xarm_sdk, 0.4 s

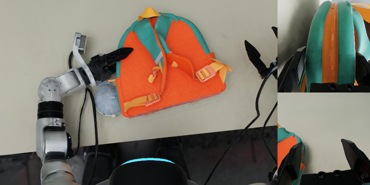R 356 -254 214, 86 45 -24, 46 -89 -1, 64. L 357 41 59, 49 -85 -17, 9 -14 99, 69. Camera 115 10 914, 17 0 -99, 1 -100 0
right.set_servo_cartesian([355.7, -254.2, 213.8, -176.7, -75.8, 24.5])
right.set_gripper_position(653)
left.set_servo_cartesian([357.0, 41.1, 59.3, 99.6, 0.7, 30.1])
left.set_gripper_position(712)

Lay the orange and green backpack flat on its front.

right.set_servo_cartesian([355.7, -254.2, 213.8, -176.5, -75.8, 24.2])
right.set_gripper_position(662)
left.set_servo_cartesian([362.6, 42.5, 55.3, 100.1, 4.0, 30.1])
left.set_gripper_position(292)
